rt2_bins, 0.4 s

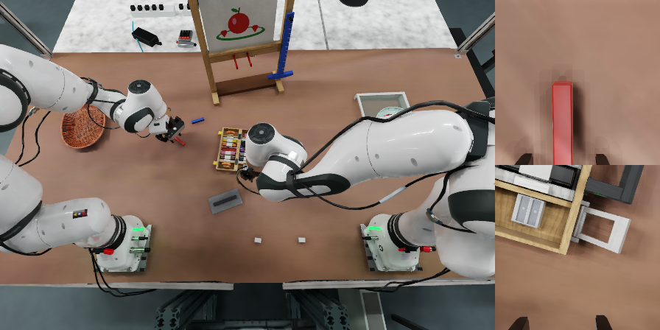R 210 -12 85, -2 0 -100, 21 -98 0, 47. L 443 381 15, 0 0 -100, -78 63 0, 45. Camera -58 18 928, 36 1 -93, 0 -100 -1

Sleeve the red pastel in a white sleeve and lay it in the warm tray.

0 97 104 128 128 128 165 119 128 128 128 128 128 128 129
